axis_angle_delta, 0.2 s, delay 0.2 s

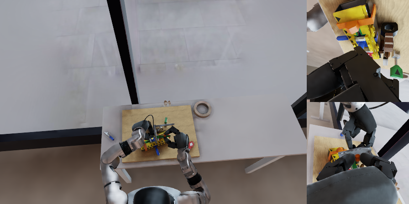R 320 -70 182, 41 85 -34, 88 -26 41, 9, tips -10 68 124, -10 86 122, -47 34 57. L 345 2 138, -21 -64 -74, 97 -6 -23, 15, tips 23 67 119, 27 89 124, 51 33 44. Camera -41 -21 1173, 49 0 -87, -3 -100 -2

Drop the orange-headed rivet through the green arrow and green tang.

right position: -0.4 2.3 -0.1; rotation: 0.98 -0.14 -0.16 3.9; gripper: 0.0; index: 0.0 0.0 0.0
left position: 0.0 0.0 0.0; gripper: 0.0; thumb: 0.0 0.0 0.0; index: 0.0 0.0 0.0
